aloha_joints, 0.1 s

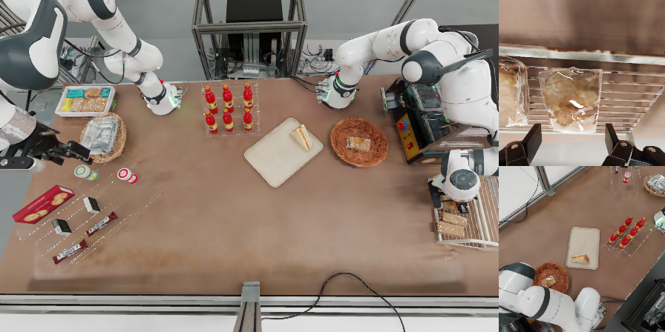R joints 22 44 7 -93 53 145 78, 634 425 83, 5 61 -79, -100 8 1, 72. Camera 843 -492 1067, -37 -3 -93, 0 100 -3
[0.381, 0.769, 0.122, -1.617, 0.919, 2.534, 1.363, 0.82]

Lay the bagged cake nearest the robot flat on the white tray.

[0.382, 0.791, 0.129, -1.603, 0.934, 2.557, 1.361, 0.83]
